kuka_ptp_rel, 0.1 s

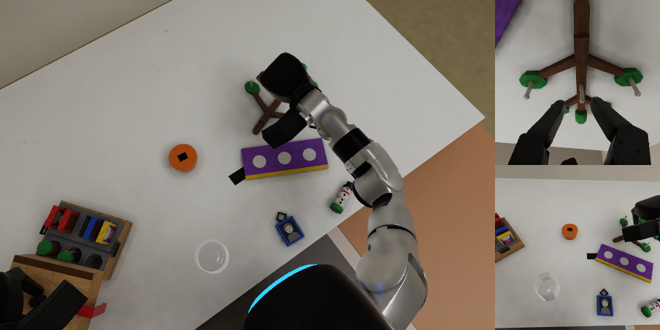R joints -52 -48 24 34 -53 -5 18, 432 -274 56, 17 -38 -91, 93 37 2, 33, tips -4 78 146, 1 128 143, -47 55 75. L joints 0 98 3 1 -6 11 -19, 291 358 124, -11 5 -99, 99 -4 -12, 19, tips 11 88 133, 12 126 132, 55 59 66. Camera 116 21 765, 28 -17 -95, -54 -84 -1

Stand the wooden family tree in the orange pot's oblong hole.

R: PTP_REL {A1 -1.03, A2 1.00, A3 0.65, A4 5.18, A5 -0.62, A6 -1.91, A7 -3.72}
R: GRIP(30.9)
L: PTP_REL {A1 0.52, A2 -5.29, A3 1.42, A4 1.97, A5 4.73, A6 -4.31, A7 -0.13}
L: GRIP(0.0)
